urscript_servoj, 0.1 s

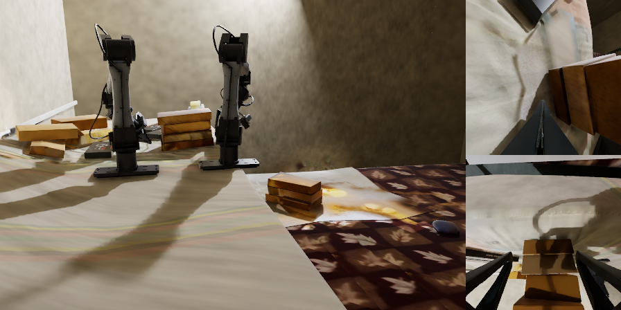R joints -19 107 75 -67 -28 66, 312 -188 294, 3 50 -87, -100 -3 -6, 98. L joints 11 85 34 -18 42 5, 287 106 258, 39 -61 -69, -19 -79 59, 0. Camera -1151 50 559, 95 -19 -25, -20 -98 0
servoj([-0.3304, 1.8614, 1.3087, -1.1701, -0.4970, 1.1533]) # right
rq_move(0) # right
servoj([0.1894, 1.4880, 0.5980, -0.3091, 0.7358, 0.0950]) # left
rq_move(255) # left

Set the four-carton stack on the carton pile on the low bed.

servoj([-0.3371, 1.8923, 1.2600, -1.1083, -0.5151, 1.1619]) # right
servoj([0.1832, 1.5125, 0.5747, -0.2666, 0.7731, 0.0777]) # left
